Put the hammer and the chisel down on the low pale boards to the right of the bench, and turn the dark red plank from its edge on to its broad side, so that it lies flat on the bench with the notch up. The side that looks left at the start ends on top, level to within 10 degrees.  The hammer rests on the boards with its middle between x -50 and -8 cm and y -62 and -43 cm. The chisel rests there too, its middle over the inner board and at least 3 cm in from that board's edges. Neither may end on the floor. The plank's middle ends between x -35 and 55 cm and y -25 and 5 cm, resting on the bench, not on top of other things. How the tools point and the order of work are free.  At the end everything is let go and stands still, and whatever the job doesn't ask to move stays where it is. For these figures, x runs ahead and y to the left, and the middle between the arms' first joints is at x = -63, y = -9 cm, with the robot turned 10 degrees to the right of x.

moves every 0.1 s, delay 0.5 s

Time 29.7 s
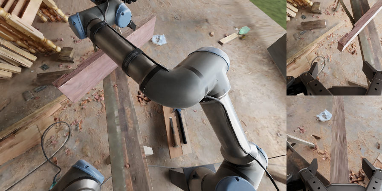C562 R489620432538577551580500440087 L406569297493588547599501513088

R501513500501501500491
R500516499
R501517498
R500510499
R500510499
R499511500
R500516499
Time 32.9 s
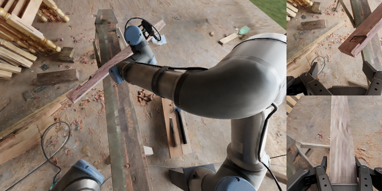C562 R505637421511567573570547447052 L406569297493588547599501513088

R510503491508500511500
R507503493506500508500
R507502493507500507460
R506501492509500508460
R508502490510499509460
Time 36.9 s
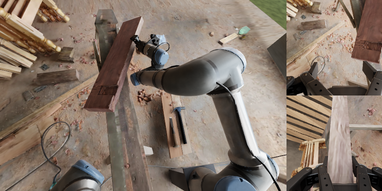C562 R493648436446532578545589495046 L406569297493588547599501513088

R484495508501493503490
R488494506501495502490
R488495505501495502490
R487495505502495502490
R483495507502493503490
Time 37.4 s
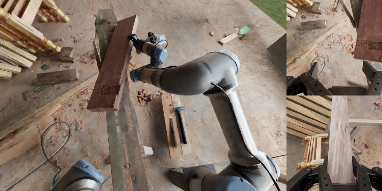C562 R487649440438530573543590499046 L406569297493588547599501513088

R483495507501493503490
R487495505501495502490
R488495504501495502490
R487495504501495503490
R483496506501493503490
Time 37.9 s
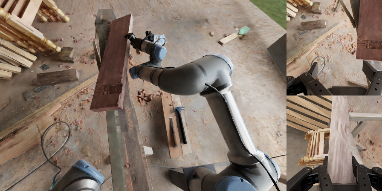C562 R482650443432528567540591503046 L406569297493588547599501513088

R483496506501493503490
R487495504501495502490
R495500502500497505490
R501504501499499508490
R502509502499499510490
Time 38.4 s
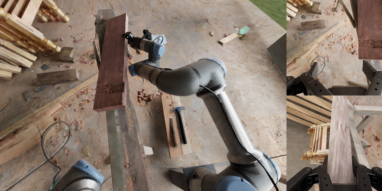C562 R476651445426526561537593506046 L406569297493588547599501513088

R502508502499499509490
R502507501499499508490
R503506501499499508490
R502505501499500507490
R502504501499500507490
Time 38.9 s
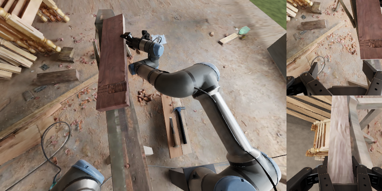C562 R473654447421522557530595506046 L406569297493588547599501513088

R502503501499500506490
R501502500500499505490
R501500501500500504490
R501500500500500504490
R501501500500500504490
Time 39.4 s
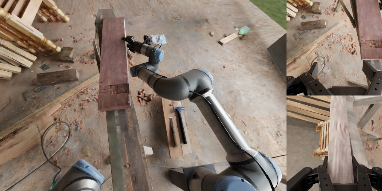C562 R475660448418515556519598503046 L406569297493588547599501513088

R501500500501500504490
R501500500501500504490
R501500500501500503490
R501499500501500503490
R501499500501500503490
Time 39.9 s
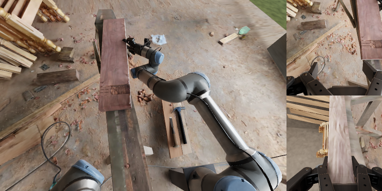C562 R475663448417510555513599501046 L406569297493588547599501513088

R501499500
R501498500500500502490
R501498500500500502490
R501499500
R501498500501499502490
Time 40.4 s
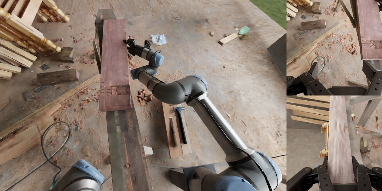C562 R476665448417506555508600500046 L406569297493588547599501513088

R501499500501499502490
R501500500
R502501501500500502490
R502502501
R502503501500501502490
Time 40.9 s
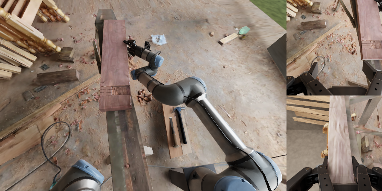C562 R476666448417504556505600500046 L406569297493588547599501513088

R502504501499501502490
R502504501
R502504500
R502504500
R502504500
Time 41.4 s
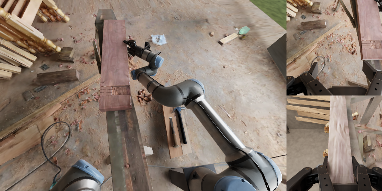C562 R476666448416502555502600501046 L406569297493588547599501513088

R500500500
R500500500500500500490
R500499500
R498494500
R498494500
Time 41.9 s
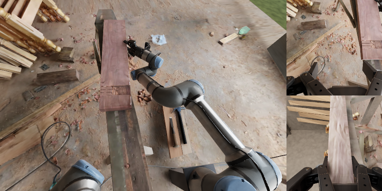C562 R476666448417500555500600500046 L406569297493588547599501513088

R499494500
R499495500
R499495500
R499495500501500500540
R499495500501500500540
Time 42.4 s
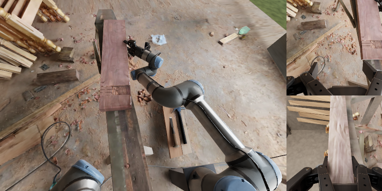C562 R476666448417500555501600500046 L406569297493588547599501513088

R499495500501500500540
R498495500500500501534
R499496500500500501523
R499497500500500500511
hold
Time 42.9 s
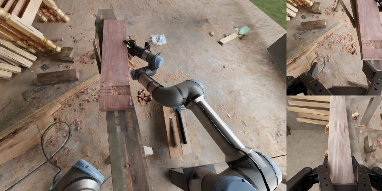C562 R476665448417501555501600500049 L406569297493588547599501513088

hold
hold
hold
hold
hold
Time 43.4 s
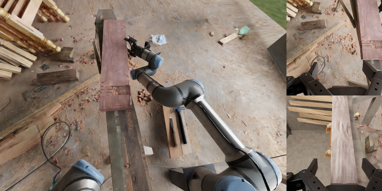C562 R476664448417500555500600501087 L406569297493588547599501513088

hold
R506500500
R512500501
R517498502
R518495503
R514496502
R523485500
R532475498
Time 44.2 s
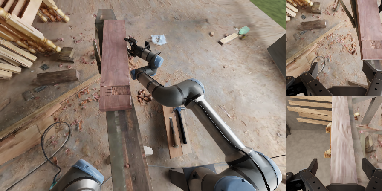C562 R476664448417501555501600500087 L406569297493588547599501513088

R537459495
R533453493
R529448491
R530447491
R525455491
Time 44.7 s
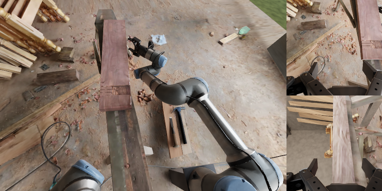C562 R484662449417501555501600500087 L406569297493588547599501513088

R522461493
R512478496
R506490499
hold
hold
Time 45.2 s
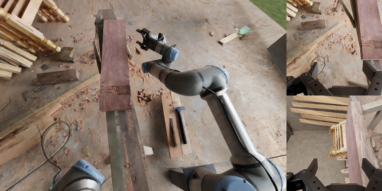C562 R498642445417501555501600500087 L406569297493588547599501513088

hold
hold
hold
hold
hold
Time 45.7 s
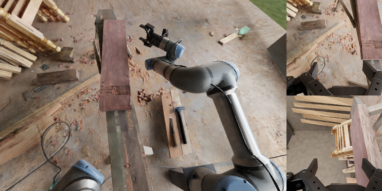C562 R502634444417500555501600500087 L406569297493588547599501513088

hold
hold
hold
hold
hold
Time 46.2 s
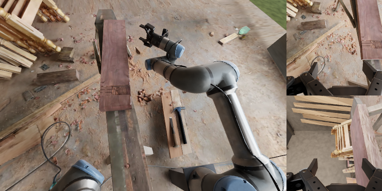C562 R502634444417500555501600500087 L406569297493588547599501513088

hold
hold
hold
hold
hold
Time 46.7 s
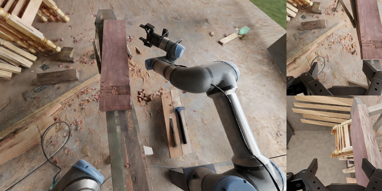C562 R502634444417500555501600500087 L406569297493588547599501513088

done
